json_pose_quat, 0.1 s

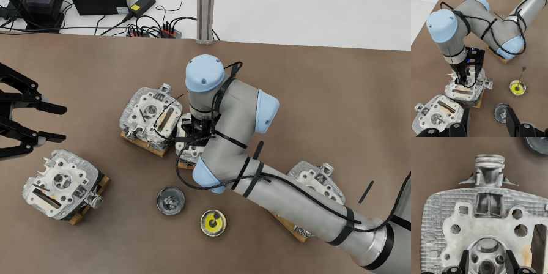R 525 -42 118, -1 -3 -100, 0 100 -3, 43. L 382 196 473, 18 -65 -74, -98 -16 -10, 44. Camera 210 -29 846, 40 -1 -92, 4 -100 3
{"right": {"position": [0.525, -0.042, 0.118], "rotation": [0.006, -0.002, -1.000, 0.014], "gripper": 0.043}, "left": {"position": [0.382, 0.196, 0.473], "rotation": [0.196, 0.698, -0.619, 0.302], "gripper": 0.044}}

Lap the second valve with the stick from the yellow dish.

{"right": {"position": [0.490, -0.045, 0.163], "rotation": [0.003, -0.064, -0.998, 0.008]}}
